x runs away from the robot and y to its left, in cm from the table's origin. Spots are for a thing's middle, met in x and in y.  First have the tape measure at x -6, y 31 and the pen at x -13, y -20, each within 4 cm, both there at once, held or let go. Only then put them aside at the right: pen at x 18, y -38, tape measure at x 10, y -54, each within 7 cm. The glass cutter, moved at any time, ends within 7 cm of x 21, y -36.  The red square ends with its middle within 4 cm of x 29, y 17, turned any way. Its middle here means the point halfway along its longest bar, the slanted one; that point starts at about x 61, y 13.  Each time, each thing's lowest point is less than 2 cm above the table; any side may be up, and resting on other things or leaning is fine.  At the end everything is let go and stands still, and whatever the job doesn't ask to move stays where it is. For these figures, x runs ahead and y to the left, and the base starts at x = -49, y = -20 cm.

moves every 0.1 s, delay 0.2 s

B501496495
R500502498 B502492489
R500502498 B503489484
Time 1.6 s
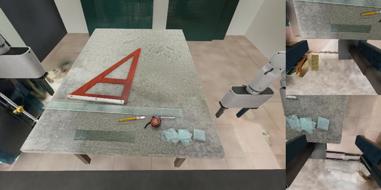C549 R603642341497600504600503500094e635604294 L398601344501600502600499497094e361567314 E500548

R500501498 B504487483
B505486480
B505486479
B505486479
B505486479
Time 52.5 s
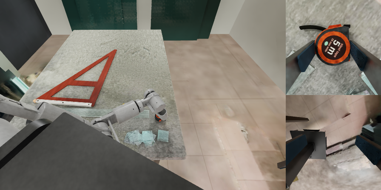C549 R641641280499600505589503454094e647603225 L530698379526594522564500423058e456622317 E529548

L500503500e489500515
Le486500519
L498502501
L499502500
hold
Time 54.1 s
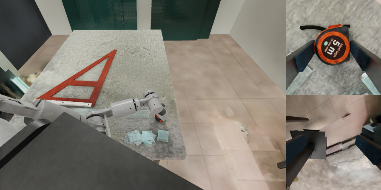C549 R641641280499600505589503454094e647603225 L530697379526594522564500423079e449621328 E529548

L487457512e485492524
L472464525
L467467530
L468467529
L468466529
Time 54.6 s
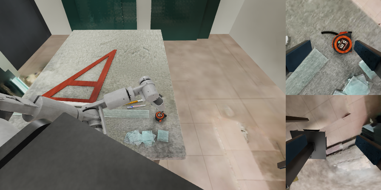C549 R641641280499600505589503454094e647603225 L521678386526594522564500423082e444618335 E529548

L469466529
L483481516
L495494505
hold
hold
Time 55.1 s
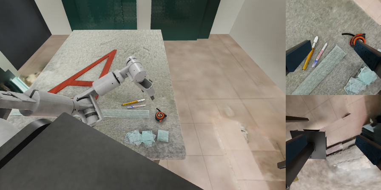C549 R641641280499600505589503454094e647603225 L510665397527594523565500424082e435614343 E529548

hold
L495502502499498500500e498500500
L479509510497491501500e493502501
L457516521494481501500e485503502
L435523528492473502500e476505502
L415528531491466502500e470505502
L400529529490460502500e465505500
L386529525490455502500e462504500
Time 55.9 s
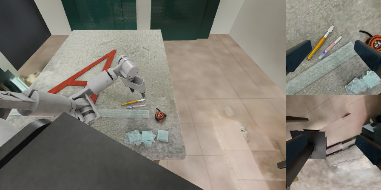C549 R641641280499600505589503454094e647603225 L479676410515597519592493462082e425615343 E529548

L378526517490452502500e459502499
L374521508491450501500e458500498
L376516499492450501500e458499496
L380511490493450501500e460497495
L392505484495453500500e463496494
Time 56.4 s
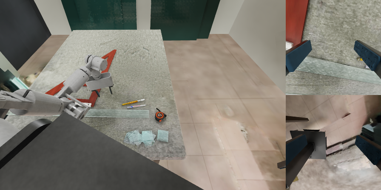C549 R641641280499600505589503454094e647603225 L420687416501600509590495544082e407616342 E529548

L404501481497456499500e466495494
L416497480498460499500e469493494
L431495480498465499500e474493495
L446495482499472499500e479494496
L462496486500480499500e485496496
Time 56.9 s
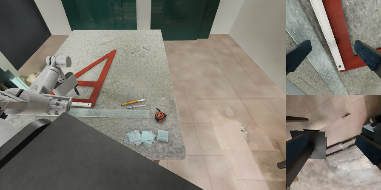C549 R641641280499600505589503454094e647603225 L370687406498600502530499596082e390614339 E529548

L480498492500489499500e492497498
L492499497500496499500e497498500
hold
hold
hold
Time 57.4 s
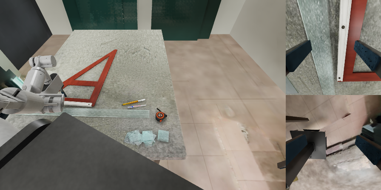C549 R641641280499600505589503454094e647603225 L359687402500600501510499599082e384611339 E529548

hold
L498503505
L496506510
L496506512
L496505512
L495505512
L497503508
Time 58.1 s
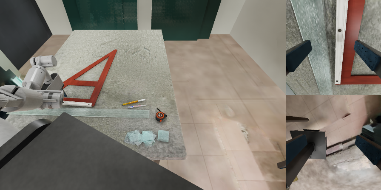C549 R641641280499600505589503454094e647603225 L358689406500600501510499599082e384607342 E529548

L497503509
L496506512
L496505513
L496505513
L496505513e502467526
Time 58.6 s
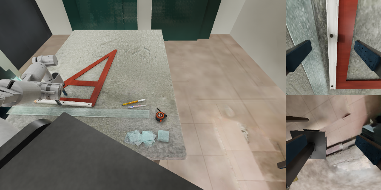C549 R641641280499600505589503454094e647604226 L355693411500600500510500599082e384598351 E529548

L496503508499499500500e500492514
L500507507
L500514501
R500498500e501501503 L500516500e497509498
R501493500 L500514500
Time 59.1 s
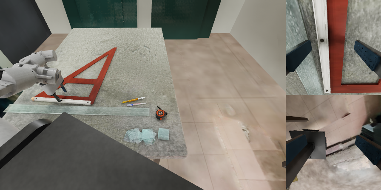C549 R642644278500600504589502454094e649609226 L355697412500600501510499600082e385594354 E529548

R501494500e500500506 L500514501
R500494499 L499509500
R500496500 L500507500
R500494500 L500505500e497502498
R500494500 L500503500500500500460
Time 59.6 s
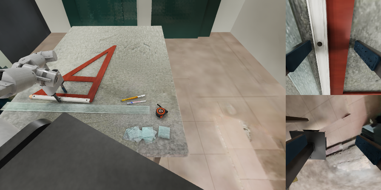C549 R639632278500600505588503453094e646598228 L353690414500600500511500599082e381586357 E529548

R500496500 L500501500500500500460
R500498500 L500501500500500500460
L500501500500500500460
L500500500500500500460
L500500500500500500460
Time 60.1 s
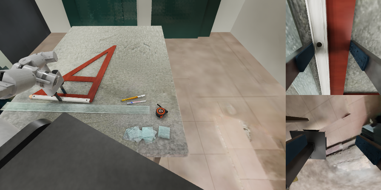C549 R639631278500600505588502453094e647597228 L353691414500600500511500599061e381586356 E529548

L500495501
L500489500
L500478499497500501490
Re498503504 L499467500495500501490e498490504
Re498506505 L499479502e497499502
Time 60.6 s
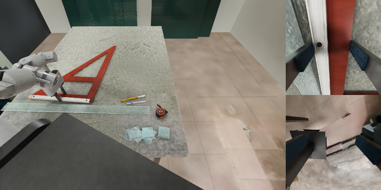C549 R640633280499600504589503454094e649599230 L353689411500600498509502600061e382587355 E529548

R500504500 L499496501
hold
hold
L499500494
L498500488
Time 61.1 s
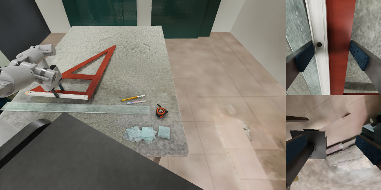C549 R639630278499600504588503453094e646598228 L353681413499600495510505599061e379587355 E529548

L496501485
L495502483
L497501486
L497501485
L496500485
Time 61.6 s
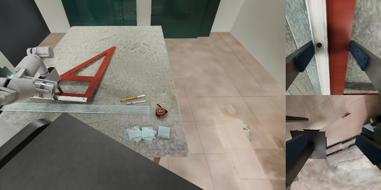C549 R639630278499600504588503453094e646598228 L352681407499600495511505599061e376598347 E529548

L497501489
L497501489
L497500487
L497500485
L497500485
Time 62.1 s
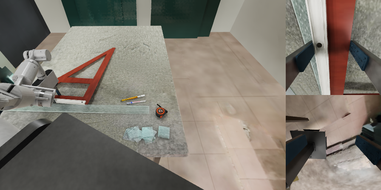C549 R639630278499600504588503453094e646598228 L351681400499600495511505599061e374605340 E529548

L497501485
L497500485
L497500485
L497501489
L497500490
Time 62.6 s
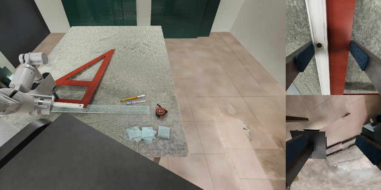C549 R639630278499600504588503453094e646598228 L350682393499600495511505599061e373611334 E529548

L497499487
L497500485
L497500485
L496500485
L496500485
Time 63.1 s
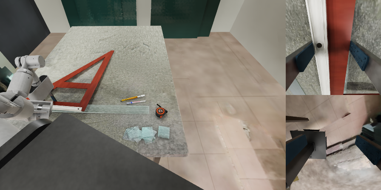C549 R639630278499600504588503453094e646598228 L349682387499600495511505599061e372615328 E529548

L497500485
L498500489
L497500490
L496500487
L497500485
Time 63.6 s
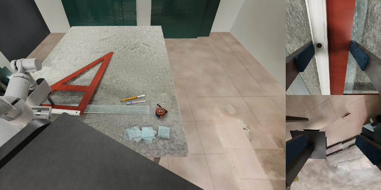C549 R639630278499600504588503453094e646598228 L348682380500600495511505599061e371618322 E529548

L497500485
L497500485
L497499485
L497499485
L497500490
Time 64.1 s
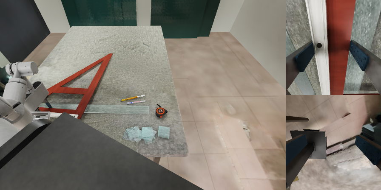C549 R639630278499600504588503453094e646598228 L347682373500600495511505599061e371621317 E529548

L497500490
L497500486
L496500485501500500490
L496500485
L497500485
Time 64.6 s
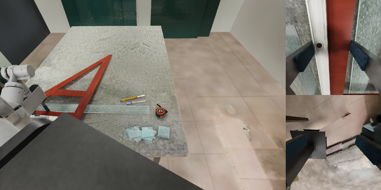C549 R639630278499600504588503453094e646598228 L345682365499600495511505599061e371624311 E529548

L497499486
L497499486
L497500489
L497500489
L497499487
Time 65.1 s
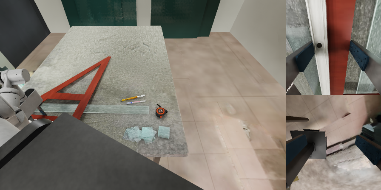C549 R639630278499600504588503453094e646598228 L344682359499600495511505599061e371626306 E529548

L497500485
L497500485
L496499485
L496499485
L497500485
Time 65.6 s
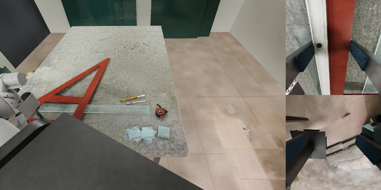C549 R639630278499600504588503453094e646598228 L343682352500600495511505599061e372627301 E529548

L497500490e506504496
L497500490e507504497
L497499488
L497499485
L497500485
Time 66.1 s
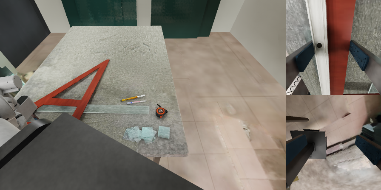C549 R639630278499600504588503453094e646598228 L342682345500600496511504599061e373629296 E529548

L497500486
L497499488
L497499489
L497500490e506504497
L498500491e507504499
